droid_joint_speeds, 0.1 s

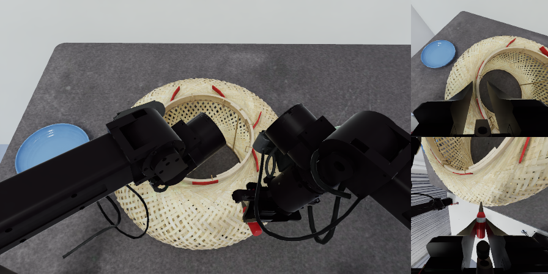R joints 39 76 78 -79 -26 33, 144 -85 218, -13 47 -87, 12 -87 -48, 17. L joints -54 96 90 -73 -42 -75, 293 98 210, 61 27 -74, 43 -90 2, 30. Camera 0 0 700, 54 -1 -84, -1 -100 1

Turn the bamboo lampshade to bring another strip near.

[0.00, 0.00, 0.00, 0.00, 0.00, 0.00, 1.00, 0.00, 0.00, 0.00, 0.02, 0.03, 0.00, 0.66]
